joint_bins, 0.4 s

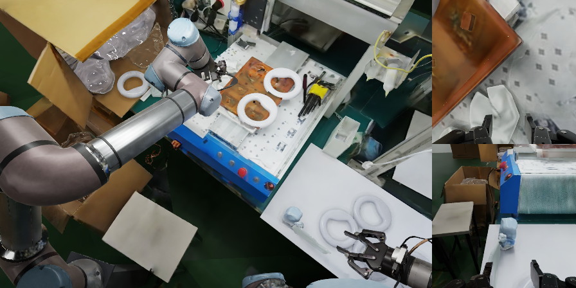R joints 21 -84 121 -83 -59 29, 351 -461 132, 26 74 -62, 94 -34 -1, 49. L joints 65 -56 73 -127 -93 -53, 773 82 193, 29 -18 -94, -43 85 -30, 44. Camera 186 -100 994, 39 11 -91, 28 -96 0

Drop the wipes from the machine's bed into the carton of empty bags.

128 128 128 128 128 128 143 128 128 129 127 128 128 127
